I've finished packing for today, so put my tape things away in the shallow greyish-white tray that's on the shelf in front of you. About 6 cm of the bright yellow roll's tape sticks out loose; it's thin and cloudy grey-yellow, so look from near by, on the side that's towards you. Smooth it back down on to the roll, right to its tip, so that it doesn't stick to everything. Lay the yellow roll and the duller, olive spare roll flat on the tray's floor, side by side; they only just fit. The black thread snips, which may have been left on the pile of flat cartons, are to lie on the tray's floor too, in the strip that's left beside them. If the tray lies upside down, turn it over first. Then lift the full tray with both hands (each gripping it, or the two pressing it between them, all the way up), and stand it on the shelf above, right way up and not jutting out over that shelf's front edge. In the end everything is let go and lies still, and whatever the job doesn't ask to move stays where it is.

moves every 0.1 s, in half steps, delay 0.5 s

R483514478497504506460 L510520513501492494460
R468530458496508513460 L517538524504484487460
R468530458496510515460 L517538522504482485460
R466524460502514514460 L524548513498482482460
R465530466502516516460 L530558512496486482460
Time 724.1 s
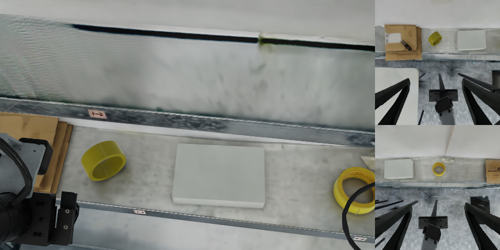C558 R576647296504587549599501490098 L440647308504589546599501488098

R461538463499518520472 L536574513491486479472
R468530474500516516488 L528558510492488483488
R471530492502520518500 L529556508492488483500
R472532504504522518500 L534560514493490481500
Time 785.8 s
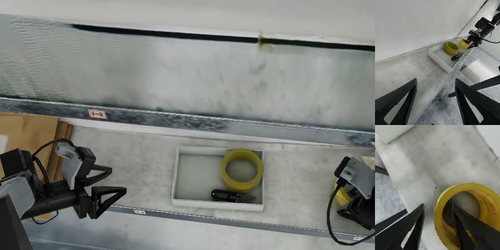C558 R576722336460588526561504579052 L455703344582539542554468422071

R501478508500558500500
R505478509502558500500
R508480511504560499500
R503482504504542499500
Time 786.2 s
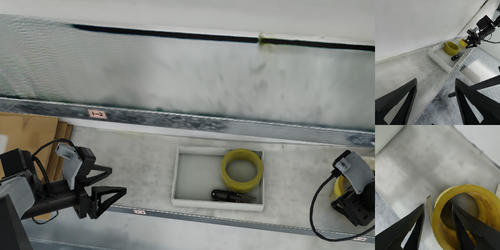C558 R574722339469588536579503561052 L455703344582539541554468422071

R495484495502524500500
R497482492504512499500
R499482494506506499500
R499482494506504499460
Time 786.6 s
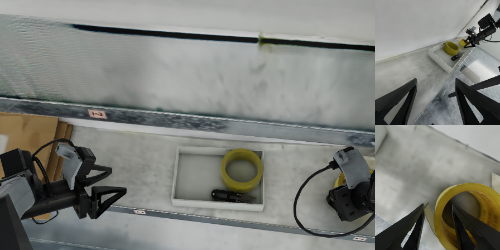C558 R573722341480589541592503538052 L455703344582539541554468422071

R499482494506502499460
R499482494506500499469
R499482496506500499481
R500482500506500499481
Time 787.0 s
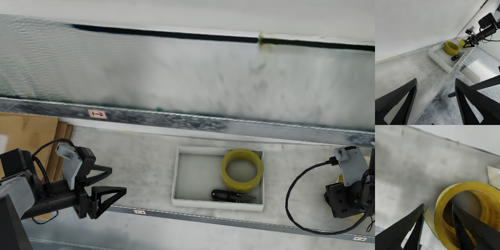C558 R573723342486590542597503526052 L455703344582539541554468422071

R501482504506500499481
R504476512506500499490
R504472516
R501458504500492502490
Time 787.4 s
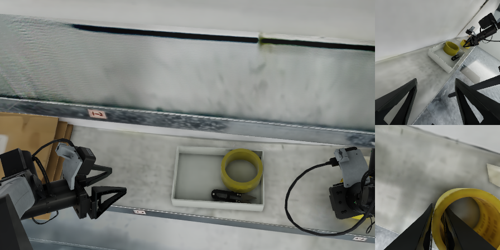C558 R573723341487590542597503524019 L455703344582539541554468422071

R498440498499486504490
R481422509508480503490
R466418519517476504490
R443432514519476504490
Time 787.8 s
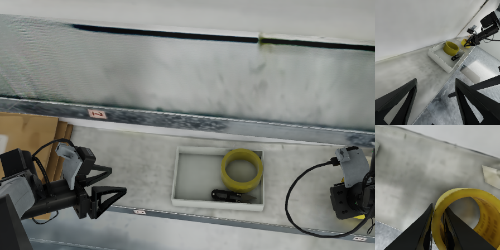C558 R573721340487589543597502524019 L455703344582539541554468422071

R422448508517476504490
R426464504513478504490
R426484490507482505490
R425496480503484506490
